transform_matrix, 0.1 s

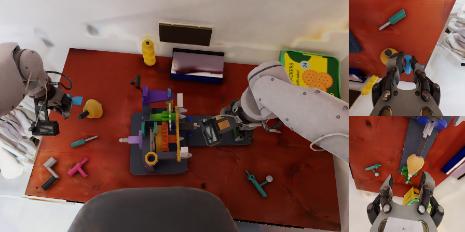R 416 -194 139, 3 12 -99, 95 31 7, 73. L 491 325 80, -6 -10 -99, 5 99 -10, 16. Camera 167 -24 852, 37 0 -93, 0 -100 0
right matrix: -0.316 0.948 0.029 0.416 0.943 0.311 0.122 -0.194 0.107 0.066 -0.992 0.139; gripper: 0.073
left matrix: -0.997 0.052 -0.059 0.491 0.058 0.994 -0.096 0.325 0.053 -0.099 -0.994 0.080; gripper: 0.016

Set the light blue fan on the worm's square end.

right matrix: -0.422 0.907 0.022 0.403 0.902 0.417 0.115 -0.201 0.095 0.068 -0.993 0.133; gripper: 0.065
left matrix: -0.996 -0.047 -0.071 0.490 -0.035 0.986 -0.161 0.301 0.078 -0.158 -0.984 0.107; gripper: 0.000
